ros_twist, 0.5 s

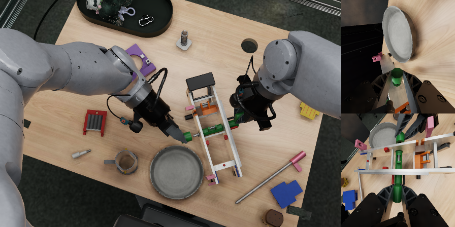R 375 -57 86, -30 20 -93, 80 59 -13, 10. L 294 55 59, -29 -82 -49, 46 33 -83, 24. Camera 93 23 937, 27 9 -96, 33 -95 0

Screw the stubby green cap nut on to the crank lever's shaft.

right_twist: {linear: {x: -0.003, y: 0.002, z: -0.006}, angular: {x: -0.01, y: -0.01, z: -0.02}}
right_gripper: {position: 0.000}
left_twist: {linear: {x: 0.000, y: 0.000, z: 0.000}, angular: {x: 0.00, y: 0.00, z: 0.00}}
left_gripper: {position: 0.000}
